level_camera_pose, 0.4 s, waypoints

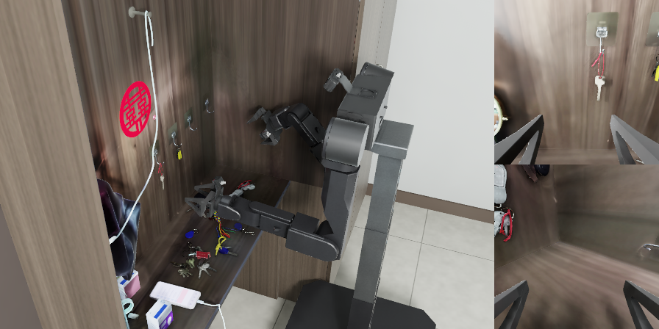R 37 1086 1817, -73 61 31, -56 -79 23, 99. L -185 1101 1427, -93 -9 36, 36 1 93, 71. Camera 1355, 0 56 83, 100 0 0
R509771704427561531444421523099 L454775607407491536536501593071

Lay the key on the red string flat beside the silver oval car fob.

R509772704 L444784619414461534537500593050
